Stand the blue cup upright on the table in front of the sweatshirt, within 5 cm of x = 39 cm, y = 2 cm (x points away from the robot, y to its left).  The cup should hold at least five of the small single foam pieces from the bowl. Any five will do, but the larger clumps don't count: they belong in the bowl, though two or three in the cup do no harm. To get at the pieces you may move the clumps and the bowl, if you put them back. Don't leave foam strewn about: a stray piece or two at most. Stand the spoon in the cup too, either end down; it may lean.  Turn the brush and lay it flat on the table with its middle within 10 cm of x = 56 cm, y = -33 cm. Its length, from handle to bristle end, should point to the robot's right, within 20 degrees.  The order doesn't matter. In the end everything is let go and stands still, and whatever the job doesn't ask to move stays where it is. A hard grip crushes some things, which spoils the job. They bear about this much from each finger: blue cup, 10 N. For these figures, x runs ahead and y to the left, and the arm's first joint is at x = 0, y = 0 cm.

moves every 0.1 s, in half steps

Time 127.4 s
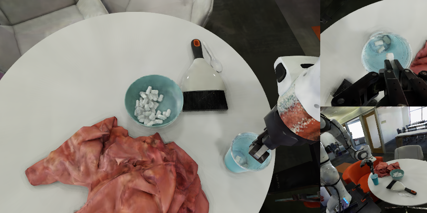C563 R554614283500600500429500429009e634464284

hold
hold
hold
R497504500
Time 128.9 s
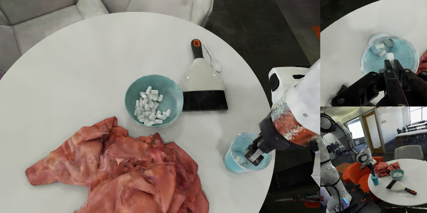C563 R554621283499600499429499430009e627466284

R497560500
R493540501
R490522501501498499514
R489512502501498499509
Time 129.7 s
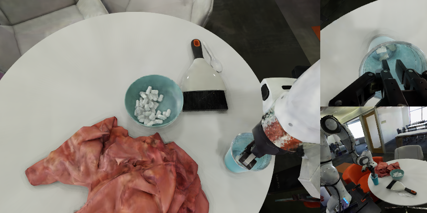C563 R555629283500600499429499430017e619469284

R489404538501508499500
R488410566501516499500
R490432586500522500500
R492458597500524497536
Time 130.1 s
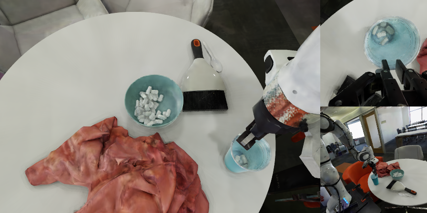C563 R551617291498600500424499435019e629466286

R490478602500522497536
R488486601499520496533
R491492573499514496525
R489498573499512496516
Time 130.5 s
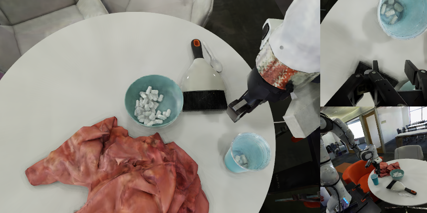C563 R549614305498600500417498444050e629465288

R484502577499512496508
R481502588499514496500
R486504573499510496500
R484504577497512494500
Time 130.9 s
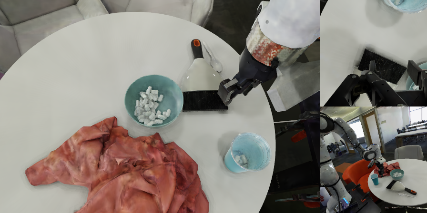C563 R546614316497600500413498451054e627467291

R484504580497514494500
R479504590497516494500
R483504573497512494500
R483504576497512494500
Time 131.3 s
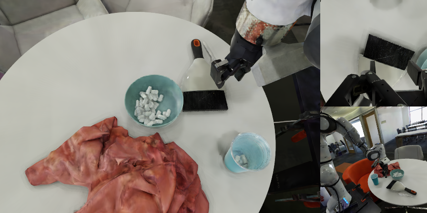C563 R544614327498600500409498458054e623468293

R483504579497514494500
R479504590499516496500
R486504573499510496500
R484504577496510496500
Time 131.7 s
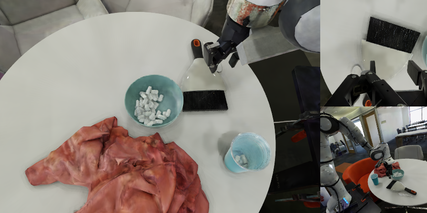C563 R541614337498600501406499465054e620470296

R483506579496512496500
R479504590496514496500
R483504573496510496500
R483510576496510496500
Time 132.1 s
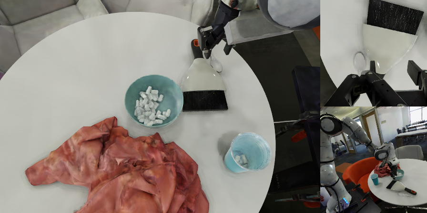C563 R538614349498600501404499473054e615473299

R481514580496512496500
R479516590496514496500
R484514572496510496500
R484528572497512497500
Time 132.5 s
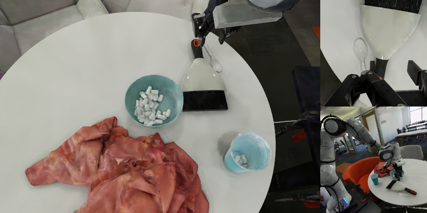C563 R536615360499600501402499480054e610477303

R483538570496516498500
R482546571494518497500
R485540563496516496500
R488546549496512496500
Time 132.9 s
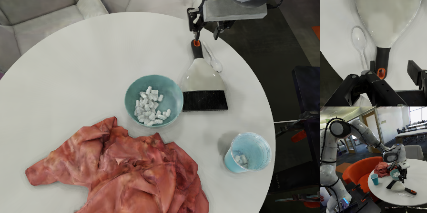C563 R534620370499600501401499488054e605482307

R489546535496510496500
R491544525496508498500
R492540521496508498500
R492534518496506498500
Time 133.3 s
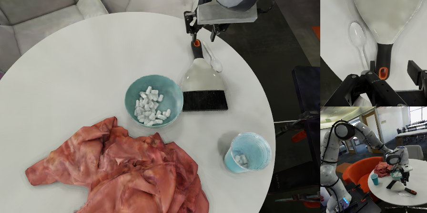C563 R533626373500600501400500491054e601487310

R494528517497506500500
R492524515497506500500
R492522512497506500500
R492522512497506503500
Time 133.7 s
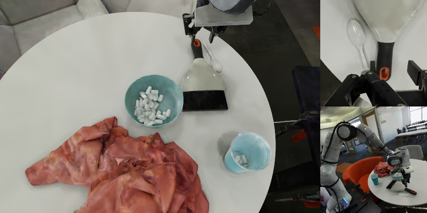C563 R533629374501600501400501492054e599489311

R492522512497506503500
R495516510497506503500
R495512507
R493508504
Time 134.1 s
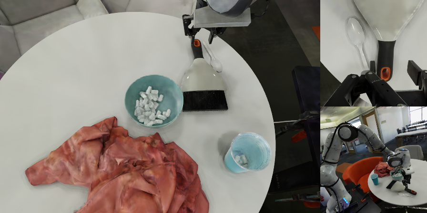C563 R533631376501600501400501493054e598491312

R493504501
R493504501
R494504503
R497504503
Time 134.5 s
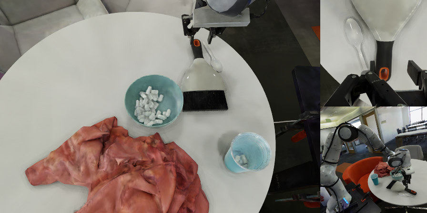C563 R532631376500600500400500494054e598491313

R499504501
hold
hold
hold
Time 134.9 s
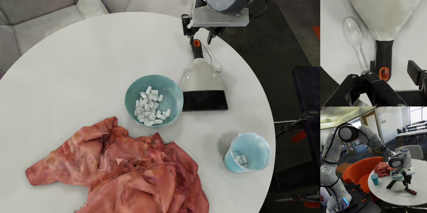C563 R532632376499600499400499495054e598491314

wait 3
R506524497
R507546496
R509560495501498499500
R507564496
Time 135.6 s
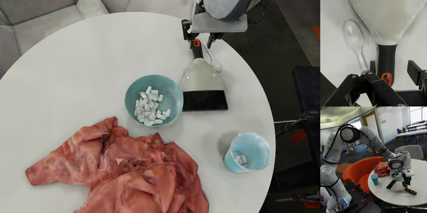C563 R533637375500600499400500495054e597494314

R504550499
R501538501
R498528504
R497524506
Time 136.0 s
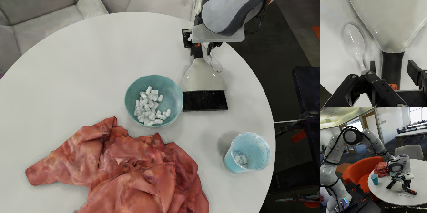C563 R534644374501600500400501495054e594497315

R497518506
R497518506
R497518506
R496516504
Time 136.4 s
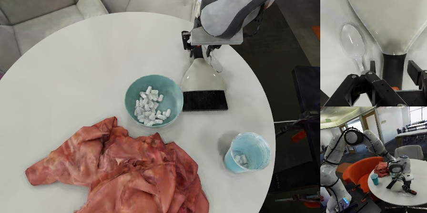C563 R534646374501600500400501495054e593499316

R496516504
R496516504
R498512504
R498508504
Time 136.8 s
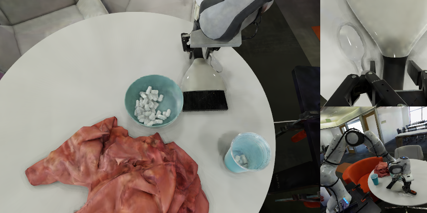C563 R534648374501600500400501495054e593500317

R498504504
R498500504
R498500504
hold
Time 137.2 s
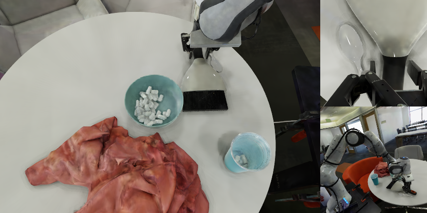C563 R534648375501600500400501495054e593500317

hold
hold
hold
R500500500500498500460
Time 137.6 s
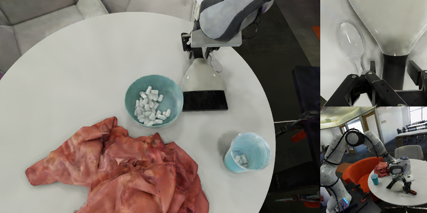C563 R534648375500600500400500494052e593501317

R499500499500500500460
R500500500500500500460
R500500500500500500460
R500500500500500500464
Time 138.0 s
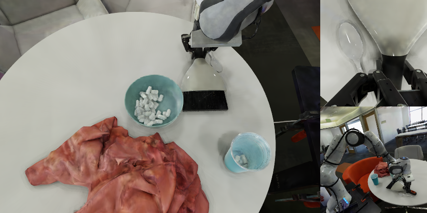C563 R533648375500600500400500494036e593501317

R500500500500500500464
R501500499500500500464
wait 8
R500494500
R500488500
R500460500500496500490
R500430500500492500490
R500418500500480500490
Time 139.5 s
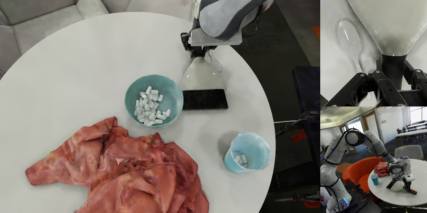C563 R532646375499600500400499491036e594499317

R506414497499470499490
R516432494499442496490
R520454492497418494490
R522472491497400494490
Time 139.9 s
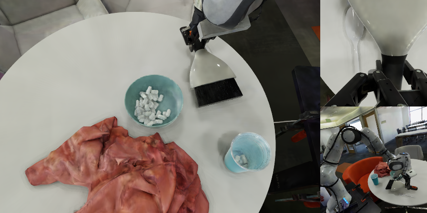C563 R531639376498600501407498463036e597495317

R522480491499394496490
R519482494499390496490
R517480495500390497490
R514478495502388496490
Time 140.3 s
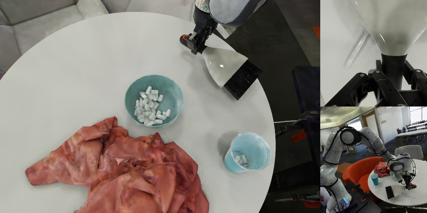C563 R532639375498600499441498420036e600495322

R513476496502388496490
R513478496502388496490
R514478498502388496490
R516478499502388496490
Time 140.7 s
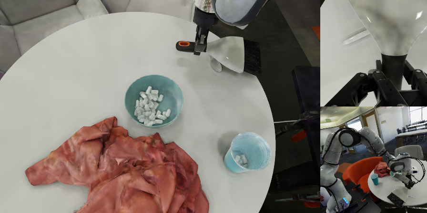C563 R531639375498600499494499400036e604495326

R517480501502388496490
R517480501502388496490
R516482499502388496490
R516484499503388494490
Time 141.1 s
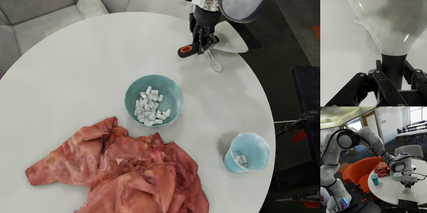C563 R532638375498600499542500409036e607495329

R514486501503388494490
R513490502504388496490
R514492503503388497490
R485500492502406496490
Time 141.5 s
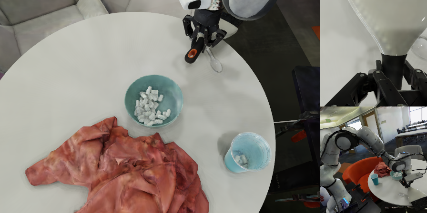C563 R532637374498600499585501447036e611494332

R460506480502426496490
R455506481503452494490
R437510479503458494490
R429512482504458496490
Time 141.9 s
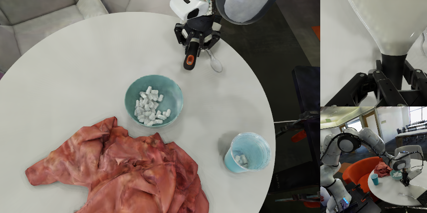C563 R527638370498600498597502476036e610497334

R440512491504466496490
R435514489506466495490
R440514491506466495490
R441512492506468495490
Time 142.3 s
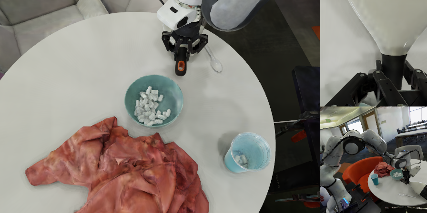C563 R516640365497600497600503495036e605502334

R452522498506476495490
R466528504506482495490
R478532509506488495490
R487532512506492495490
